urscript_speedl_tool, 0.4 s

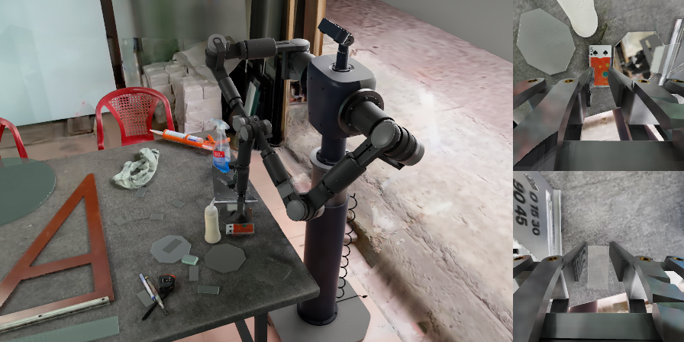R -99 1277 1743, -27 96 -2, -8 0 100, 33. L -64 1177 1470, -8 100 0, -2 0 100, 21. Camera 1302, 0 56 83, 100 0 0

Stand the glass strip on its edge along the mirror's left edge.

speedl(in_tool([0.051, -0.003, -0.180, -0.01, 0.00, 0.01]), a=5) # right
rq_move(160) # right
speedl(in_tool([0.000, 0.000, 0.000, 0.00, 0.00, 0.00]), a=5) # left
rq_move(177) # left
